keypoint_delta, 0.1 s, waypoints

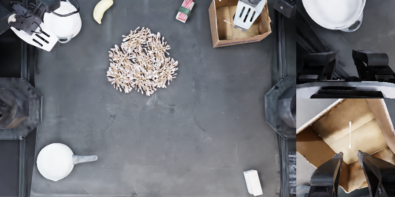R 281 779 286, 2 100 -3, 43 1 90, 24. L -322 760 206, -1 100 -1, 82 0 -57, 25. Camera 858, -1 100 5, 100 1 0

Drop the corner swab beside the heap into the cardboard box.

R497435495495500502499499510 L501500500503501498495500502
